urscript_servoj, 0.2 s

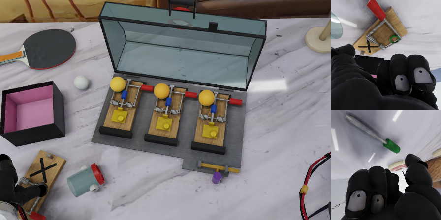R joints -89 -76 97 -81 -53 44 -2, 480 -485 60, 54 -2 -84, 1 100 -2, 47, tips -65 -102 192, -53 -161 205, -50 -116 104, -25 -109 113, -14 -107 107. L joints 126 -55 -80 -126 62 59 -17, 310 327 78, 39 -14 -91, 46 89 6, 72, tips -44 95 214, -29 179 219, -23 116 122, -2 109 119, 11 106 111. Camera 158 -5 698, 47 4 -88, 2 -100 -4
servoj([-1.5582, -1.3243, 1.6924, -1.4214, -0.9333, 0.7592, -0.0374]) # right
rq_move(128) # right
set_thumb([-0.065, -0.102, 0.192]) # right
set_index([-0.053, -0.161, 0.205]) # right
set_middle([-0.050, -0.116, 0.104]) # right
set_ring([-0.025, -0.109, 0.113]) # right
set_little([-0.014, -0.107, 0.107]) # right
servoj([2.2051, -0.9594, -1.3899, -2.1910, 1.0734, 1.0294, -0.3027]) # left
rq_move(63) # left
set_thumb([-0.044, 0.095, 0.214]) # left
set_index([-0.029, 0.179, 0.219]) # left
set_middle([-0.023, 0.116, 0.122]) # left
set_ring([-0.002, 0.109, 0.119]) # left
set_little([0.011, 0.106, 0.111]) # left

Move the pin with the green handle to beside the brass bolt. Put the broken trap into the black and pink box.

servoj([-1.5564, -1.3389, 1.7071, -1.4232, -0.9451, 0.7518, -0.0293]) # right
rq_move(131) # right
servoj([2.2263, -1.0303, -1.4296, -2.2032, 1.1322, 1.0205, -0.3442]) # left
rq_move(56) # left
